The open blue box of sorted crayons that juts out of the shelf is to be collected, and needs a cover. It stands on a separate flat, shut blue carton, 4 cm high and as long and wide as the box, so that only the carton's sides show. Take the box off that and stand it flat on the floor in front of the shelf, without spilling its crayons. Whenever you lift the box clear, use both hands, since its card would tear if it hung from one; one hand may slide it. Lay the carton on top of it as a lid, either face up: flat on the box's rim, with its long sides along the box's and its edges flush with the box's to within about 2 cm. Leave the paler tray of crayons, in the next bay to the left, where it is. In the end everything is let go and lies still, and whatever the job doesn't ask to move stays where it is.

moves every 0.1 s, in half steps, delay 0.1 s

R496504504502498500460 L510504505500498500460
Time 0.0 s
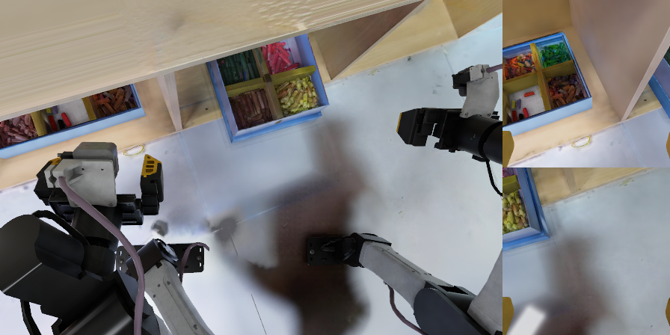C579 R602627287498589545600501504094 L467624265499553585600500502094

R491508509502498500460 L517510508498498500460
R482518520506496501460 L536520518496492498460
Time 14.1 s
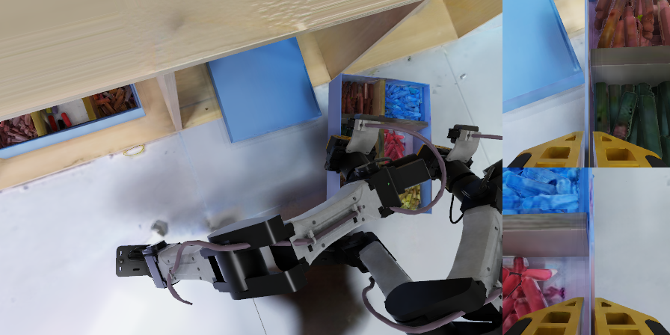C579 R636670283502573568600503495004 L580670287502573569600502496004

R534476525525488488496 L534448517528490485497
R525490527527488489497 L528460519528490485497
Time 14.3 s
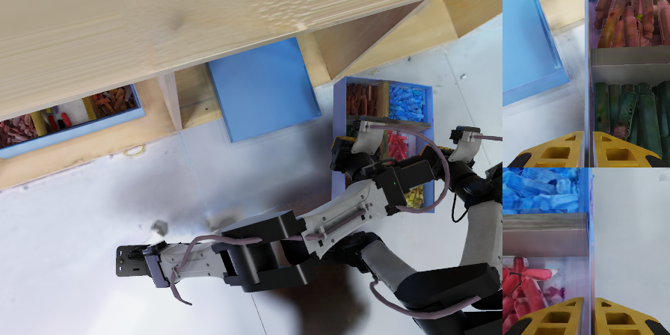C579 R640673284502574568600502495004 L583673287502573569600501496004

R522492526527488491496 L524458520529490487497
R511514513519492496496 L515476510521492490497
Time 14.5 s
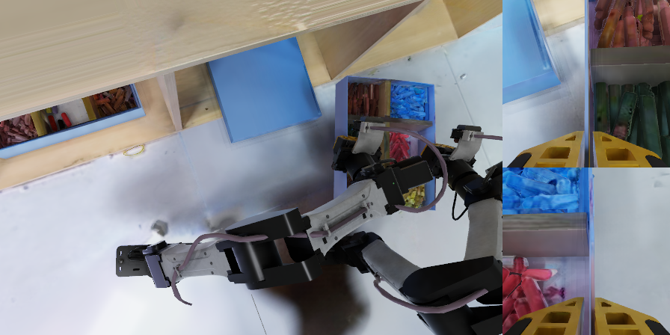C579 R643675285502572569600501496004 L586676288503571570600500497004

R507520507514492497496 L510488505517494494497
R502522504512494497496 L504496502515496493497
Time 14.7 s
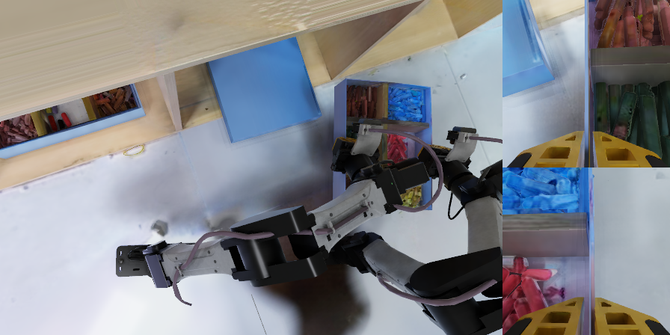C579 R644679285502572569600501496004 L587680288502571570600500497004

R496518500510494499496 L500498498510496497497
R494508499510496499496 L496488498510496497497
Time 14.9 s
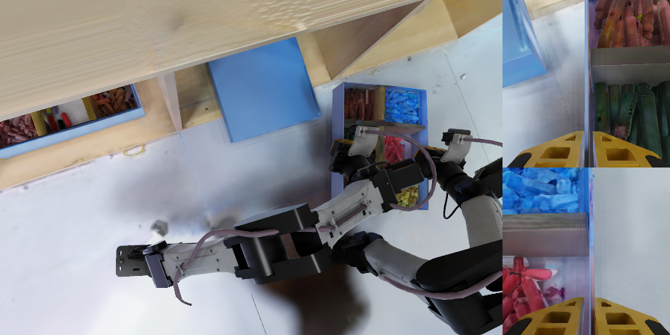C579 R644684284502573568600501496004 L587685287502572569600500496004

R496498504512496499496 L496482502512496497497
R493490507514494497496 L496478504514496497497
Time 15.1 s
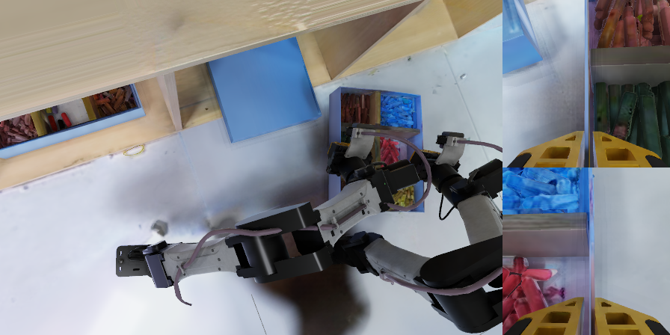C579 R644688283502575566600502495004 L587688286502574567600501496004

R493490507514494497496 L496480504514496499497
R493494505512496499496 L494486501512496499497
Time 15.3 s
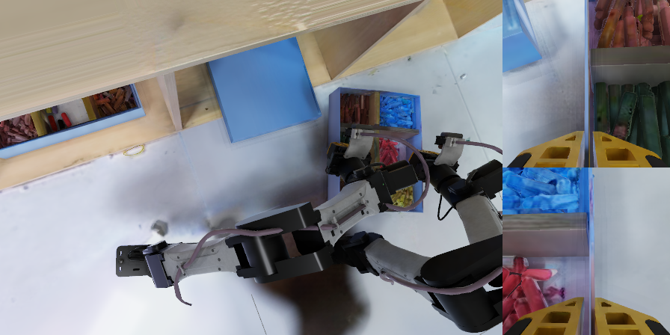C579 R644688283502575567600502495004 L587689286502574568600501496004

R494496503510496499496 L494490499510496499497
R494496501508496499496 L494492499508496499497
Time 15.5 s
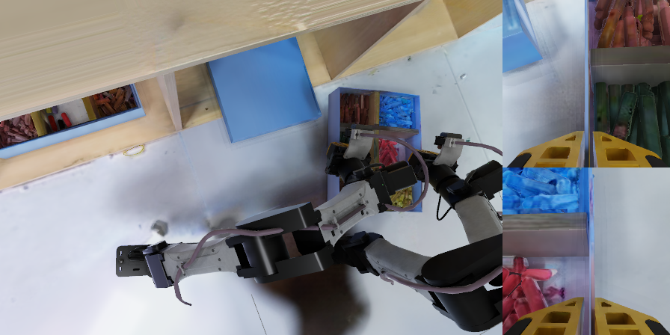C579 R644689283502574567600502495004 L587689286502573568600501496004

R494500499506496499496 L494496497506498501497
R492504499506498501496 L494502495
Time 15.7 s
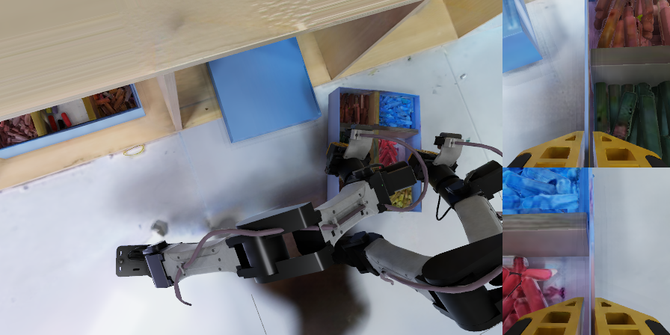C579 R644689283502574568600502495004 L587689286502573569600501496004

R492506497 L493506493504498502497
R492504497 L493504493
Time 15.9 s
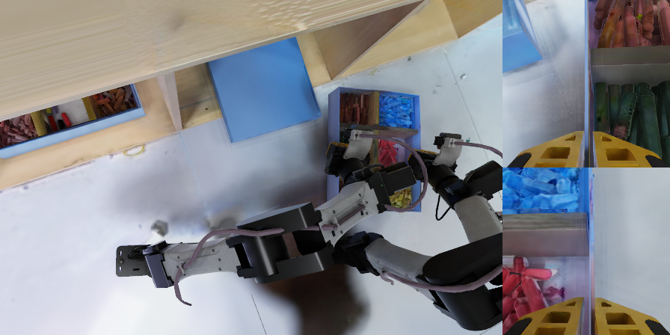C579 R644689283502574568600502495004 L587689286502572569600501496004

R492504497 L492504495
R492504497 L493504493
R492504497 L495504493
R492502497 L495504493
R492502497 L495504493
R492502497 L495504493
R492502497 L495504493
R492502497 L492504495
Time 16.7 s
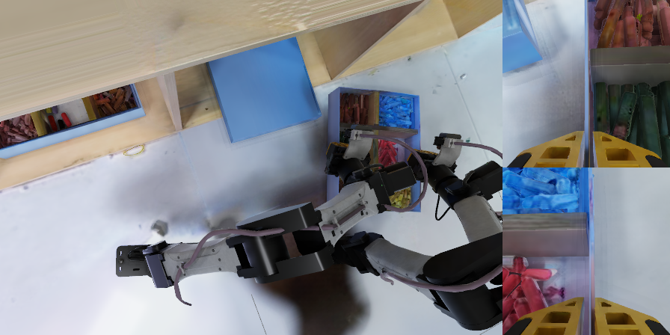C579 R644689283502573568600502495004 L587689286502572569600501496004

R492502497 L492504495
R492500497 L494504495
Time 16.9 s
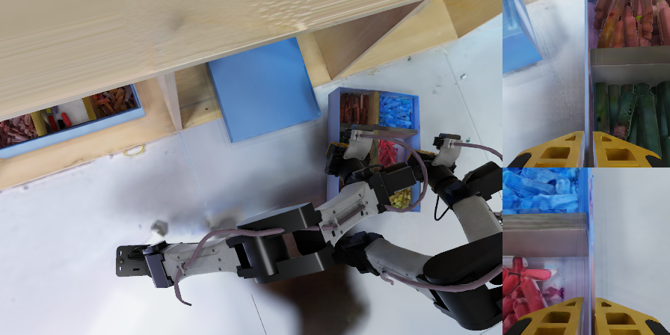C579 R644690283502573568600502495004 L587689286502572569600502496004

R492498499 L494504495
R492498499 L494504495
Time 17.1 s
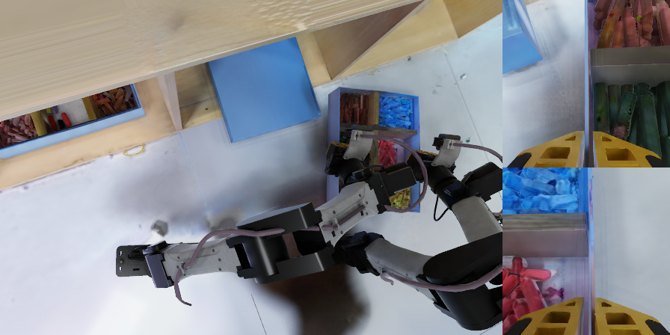C579 R644690283502573568600502494004 L587689286502572569600502496004

R492498499 L494504495
R492488499502496500540 L494494495502498500540
R492476499502496500540 L494484495502498500540
R494450499500498500540 L494452499500498500540
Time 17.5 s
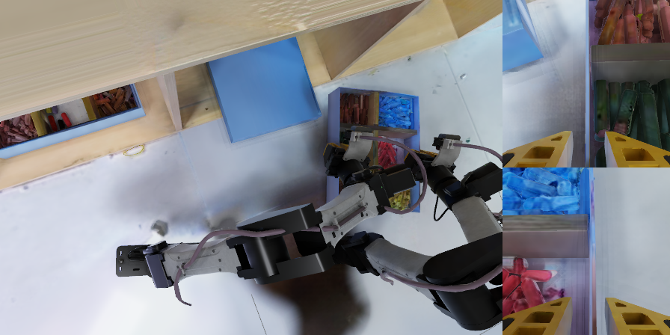C579 R644689283502572569600502496030 L587690285502572570600501496030

R498424500500500500534 L491424507500498500534
R491410513502498496524 L484402515503496494526
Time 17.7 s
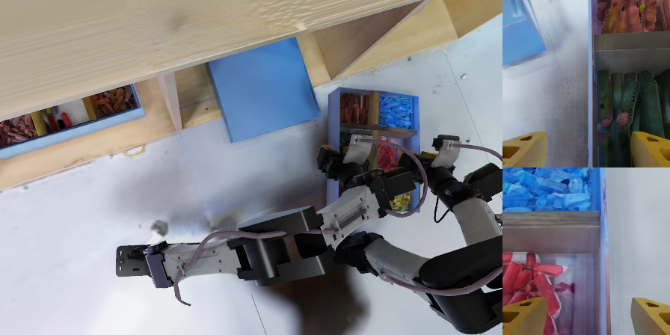C579 R642688282499574568600505496059 L586690284499572569600505497059

R476408522505496494508 L478390518505494486509
R447436527502494498500 L460398520508490485500
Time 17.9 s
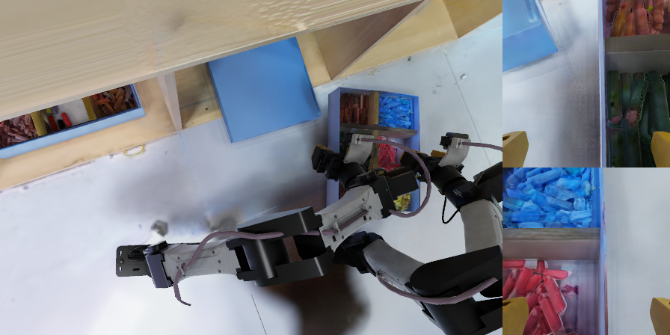C579 R641681283500573569600503497075 L584686283497573568600507497075

R433460528500496502500 L444416519508488485500
R433476524497500506500 L430444519507486491500
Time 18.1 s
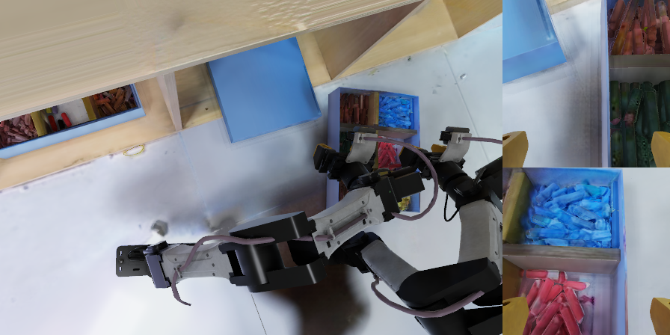C579 R636676286497571570600501502075 L582680283499572570600503499075

R428492517493504509500 L423462523507486493500
R422504512491504511500 L421466522507484491500
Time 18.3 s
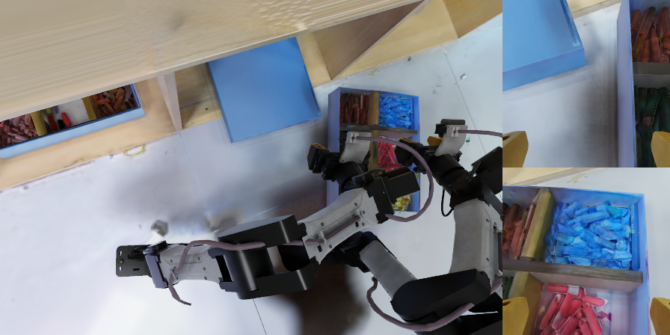C579 R630672289495570571600501506075 L577678283498571570600502502075

R421510510491504511500 L421462522507484491500
R424506513491506509500 L421458522507484489500
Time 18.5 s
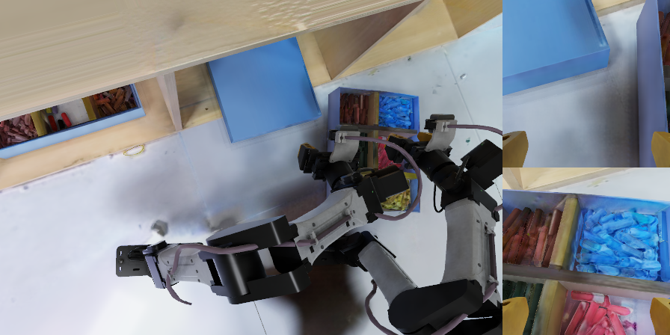C579 R622672291492570571600503509075 L571678284496571571600501505075

R426504513491506509500 L421458522507484489500
R428506515491506509500 L422462520507484491500
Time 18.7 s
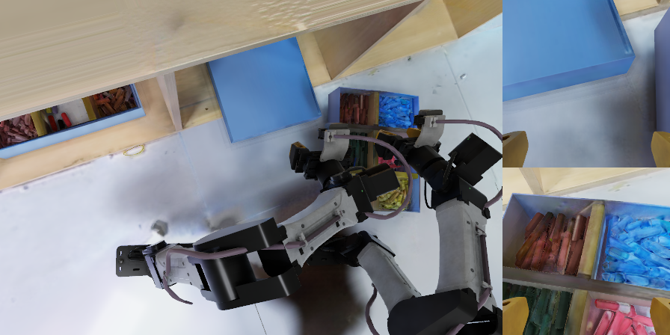C579 R615672293488570570599505512075 L565677284494570571600499509075

R430506513491508507500 L422464518507484491500
R428506513491508507500 L422466518507486493500
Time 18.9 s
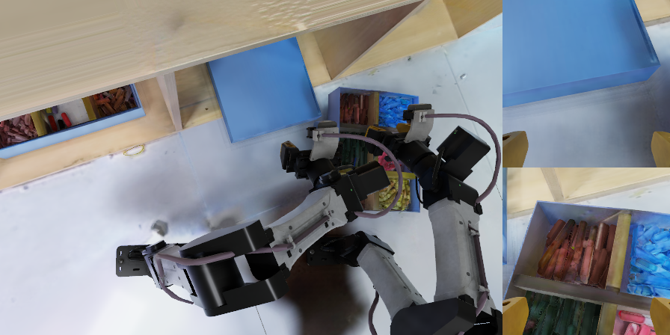C579 R608671295485570570599506515075 L559676285492569572599497513075

R430506513491508507500 L422466518507486493500
R432506515491510507500 L422466518507486493500
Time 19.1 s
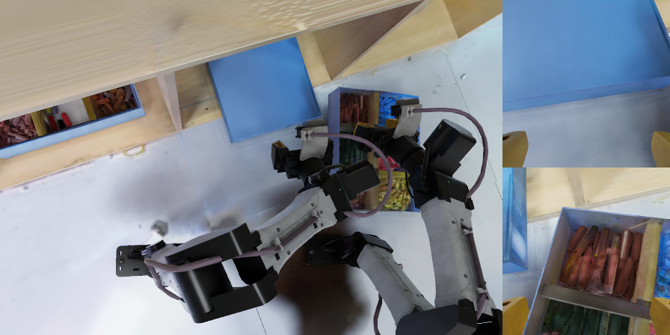C579 R600671297482570569598508517075 L554676285491569572599496516075

R434506516491510505500 L422468516507484491500
R436506520489510505500 L420470516507484493500
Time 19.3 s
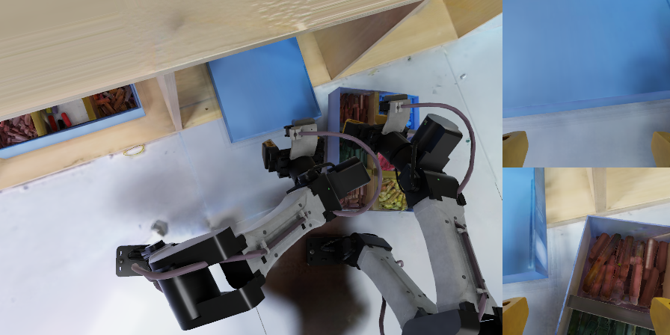C579 R593671298480570568598509520075 L548675286489568572598495520075

R439508528489510505500 L421474524507486493500
R442502540494508503500 L422476533509486493500
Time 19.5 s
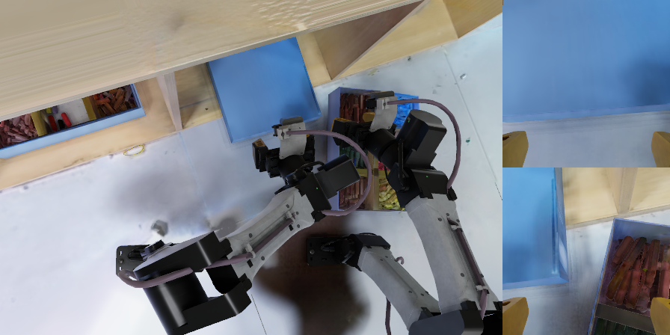C579 R586672299477572566597511521075 L542674286487567573597493524075

R449488547498508502500 L428478533507488495500
R454490558500508502500 L431484543504490498500
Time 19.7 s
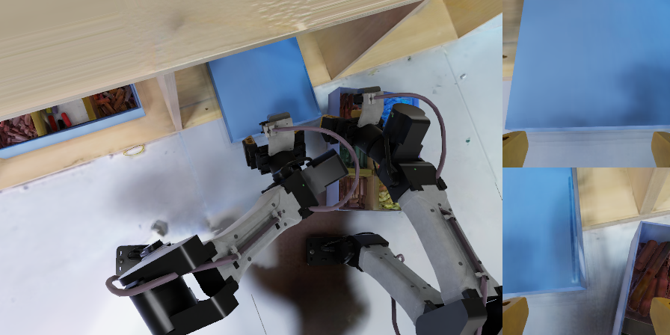C579 R580674302475573564596513523075 L536673289486566573595489529075

R457494568500508502500 L436488556504492500500
R463498569500508502500 L442494557
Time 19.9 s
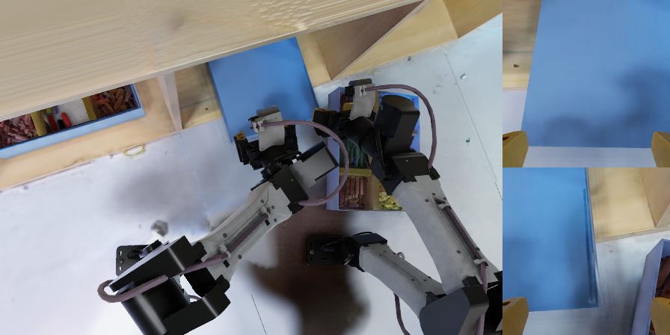C579 R574674307473572564596514525075 L530673294483564574593486534075

R470498561498508500500 L449496551498500502500
R477496554500508500500 L460496542
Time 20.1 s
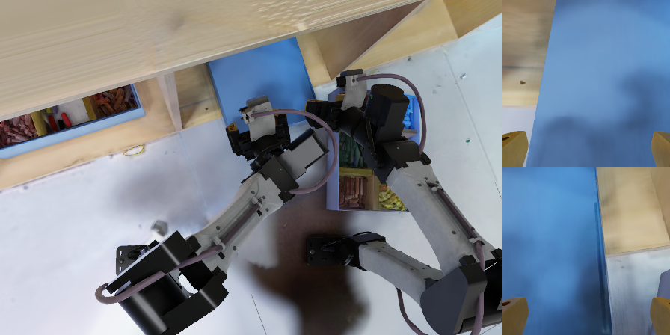C579 R571674311472572563596515525075 L527673297481564575592485536075

R481494548500508500500 L466496537498504502500
R484494543500508500500 L473498529
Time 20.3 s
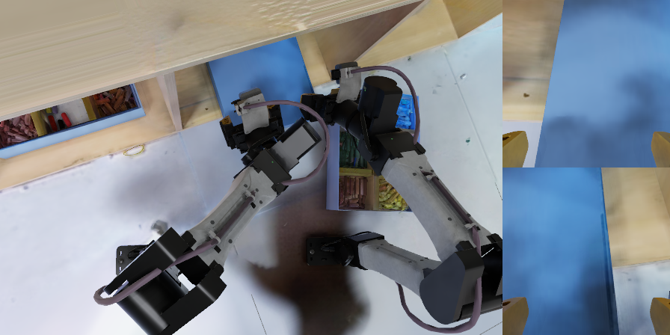C579 R568675314471572563595516525075 L524673301481564575592485537075

R486494537500508498500 L477500526496504504500
R491492533500508498500 L480500520496504504500
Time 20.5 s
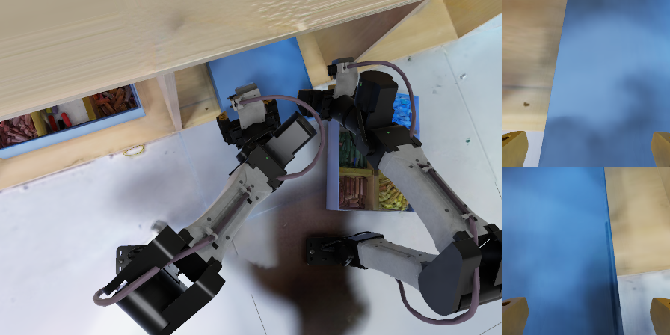C579 R567675317471572563595516526075 L522674303480563575591484537075

R493492529500508498500 L484500521
R495492530502508498500 L484502521
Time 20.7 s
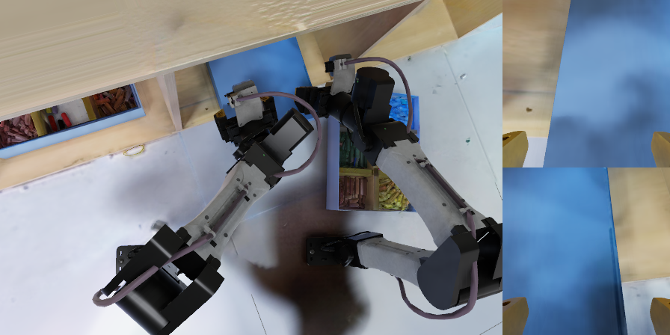C579 R566676318471572563595517526075 L521673304480563575591484538075

R493494527502506498500 L484504521496504502500
R493494527500506498500 L484506521496502504500
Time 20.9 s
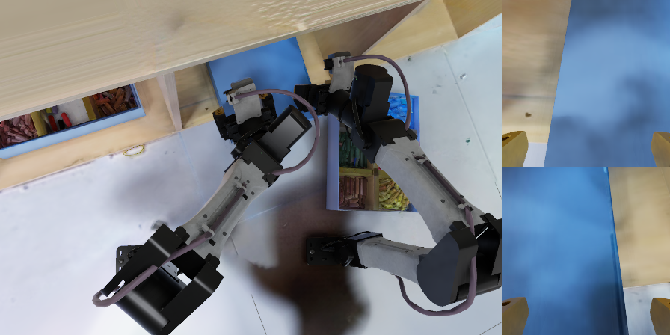C579 R565676319470572563595517526075 L520673305480563575591483538075

R495494526500506498500 L486508517494504503500
R498492520500506498500 L489504513496504504500
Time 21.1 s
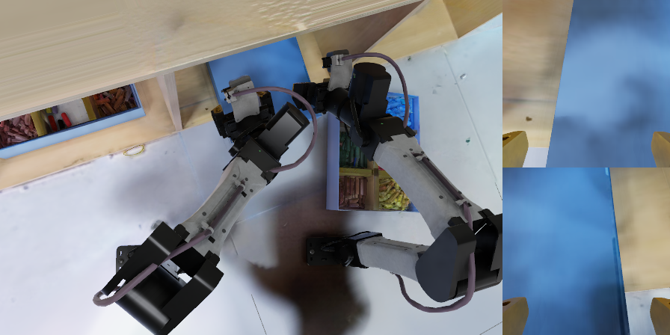C579 R564676321470572563595517526075 L520674306480563575591484538075

R500492516500508498500 L493498511
R501492514500508498500 L495498510
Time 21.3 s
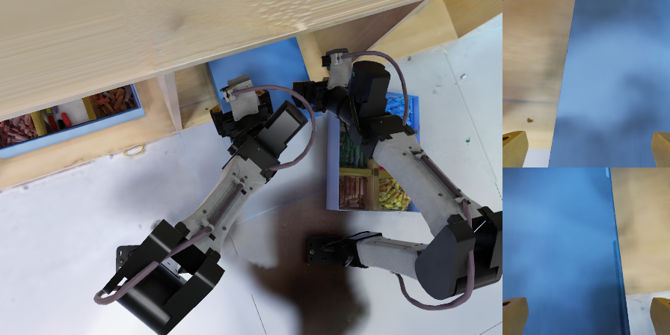C579 R564676321470572563595517526075 L519674307480564574591484538075

R501492514500508498500 L493500507
R501492514500506498500 L493498507
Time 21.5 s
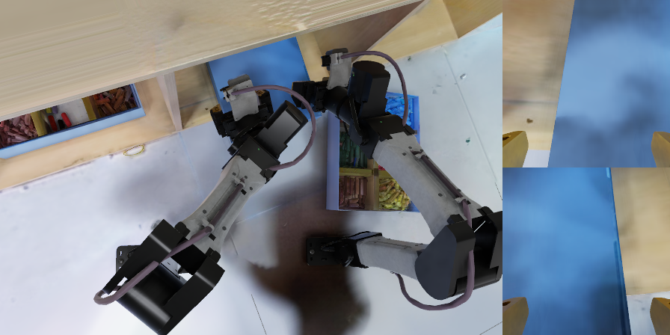C579 R564676321470572563595517526075 L519674307480563575591484538075

R503492514500506498500 L493500507
R503492514500506498500 L493500507
R503492514500508498500 L493500507
R503494514500508496500 L493500507
R503492514500508496500 L493500507
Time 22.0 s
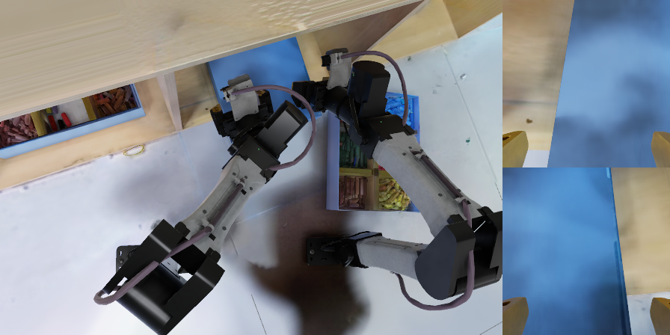C579 R564676321470572563595517526075 L519674307480563575591484538075

R503492514500508498500 L495498508
R503492514500506498500 L498498504
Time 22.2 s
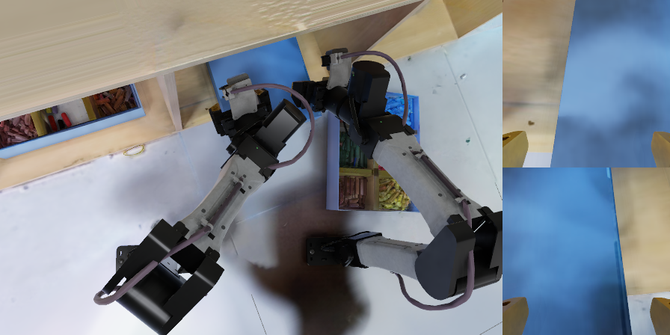C579 R564676321470572563595517526075 L518674307480564574591485538075

R503494514500506498500 L502498504
R503494514500508498500 L502496502
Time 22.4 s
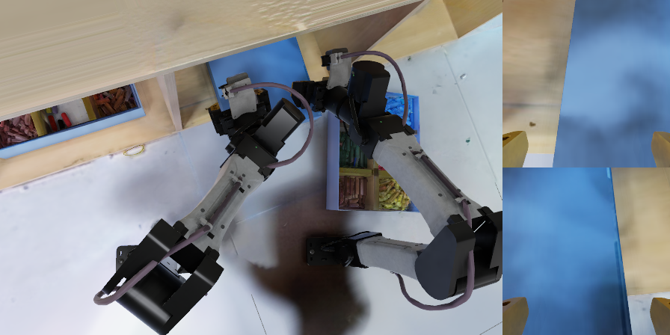C579 R564676321470572563595517526075 L518674307480564574592486537075

R503494514500508496500 L502496502
R505492515500508496500 L500496504
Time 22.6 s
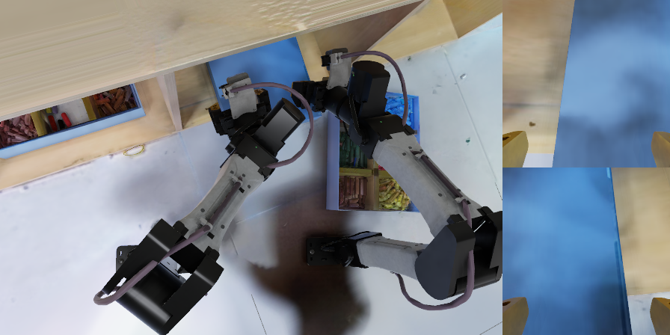C579 R564676321470572563595517526075 L518674307480564574592486537075

R505492515500508498500 L502496504
R503492514500506498500 L500496502
R503492514500506498500 L500496504
R503492514500506496500 L500496504
R503494514500508496500 L500496502
R499504534500508498500 L494506520
R493512552500506500500 L486516537500498496500
R487524571498506502500 L477532552500498496500
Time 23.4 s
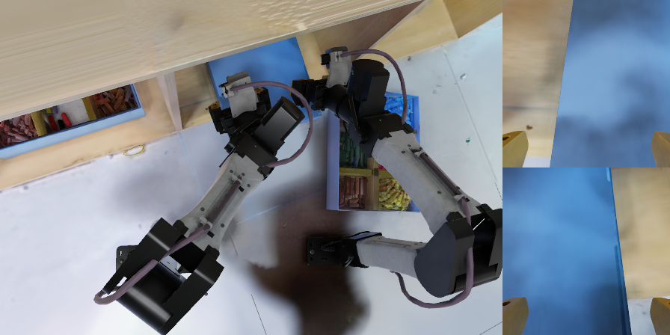C579 R563676323470571563595517526075 L518675309481564575592484537075

R482530579498506502500 L474538558
R483522567498506502500 L482532544496504498500
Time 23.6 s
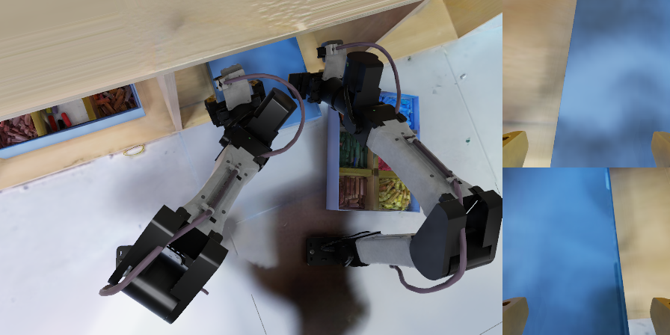C579 R562679328470572563595517526075 L516677314480563575590482539075

R484522559497504506500 L486534541496506496500
R482520559497504510500 L491528545499506490500
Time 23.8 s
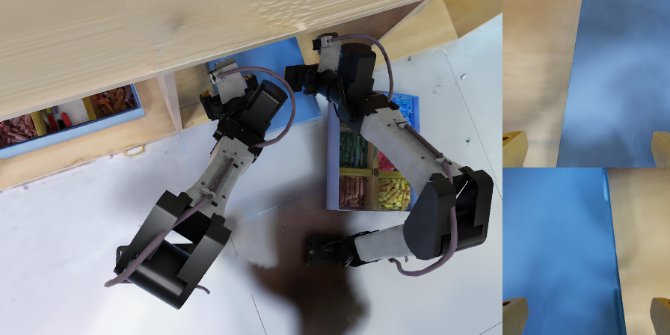C579 R561682333470572563595518525075 L513680318480564575590482539075

R478524558497504514500 L491532545499506488500
R481526550494504516500 L492532541497506486500
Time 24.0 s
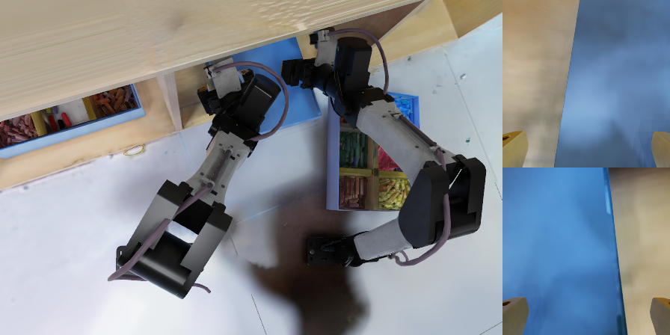C579 R559684338468571563595520526075 L512683322482564575590479539075

R488518535495504514500 L501518528497506490500
R487512531495506512500 L507512527497506490500
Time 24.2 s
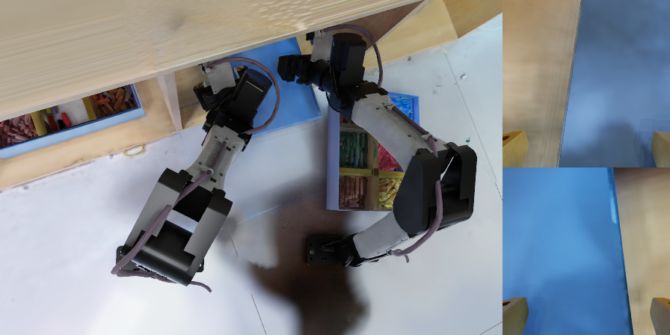C579 R557687340465571562594523526075 L510686325484565575589477539075

R489508533497506512500 L513506531501506488500
R491506531497506510500 L513504531501504488500
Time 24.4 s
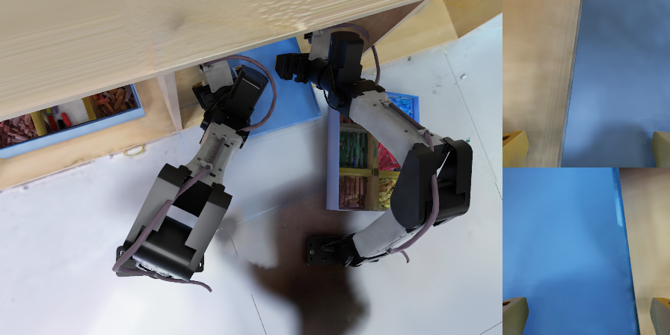C579 R556688342463570561593526526075 L510687326486565574589475538075

R488506521495506508500 L516504526497504492500
R486504517495506506500 L518504520495504493500
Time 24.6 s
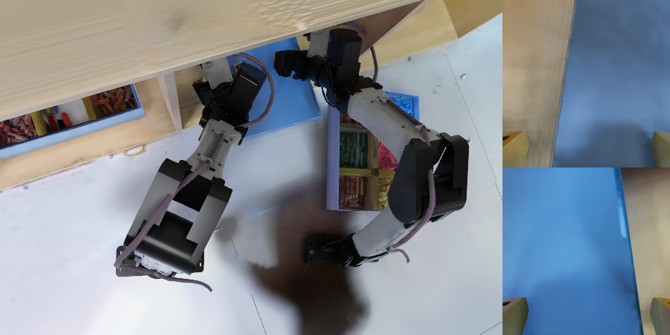C579 R555688343462570561593528526075 L511688328488565575588472538075

R482502516498506504500 L520502518495504493500
R481502514498504502500 L517504516495502493500
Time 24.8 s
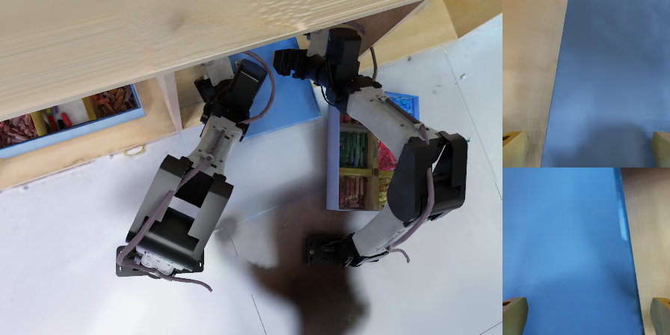C579 R555689344462569561592529525075 L512688330490566575589472537075

R481502512 L517504516495502493500
R479502512498504502500 L517504516495502493500
